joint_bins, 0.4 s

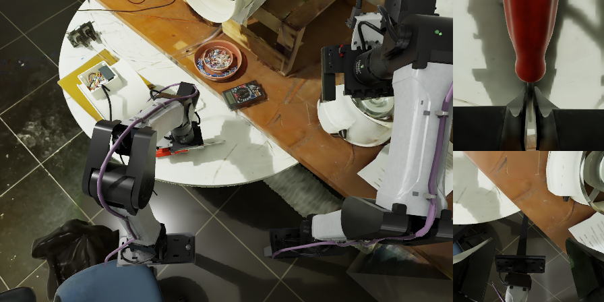R joints -10 87 111 -88 -6 -10, 279 -247 307, 46 2 -89, 3 -100 -1, 87. L joints -16 104 62 -47 0 -114, 303 91 13, 1 0 -100, 99 15 1, 6. Camera -44 24 798, 38 -2 -92, -5 -100 0

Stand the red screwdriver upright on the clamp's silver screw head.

128 128 128 128 128 128 162 114 110 154 83 123 118 0
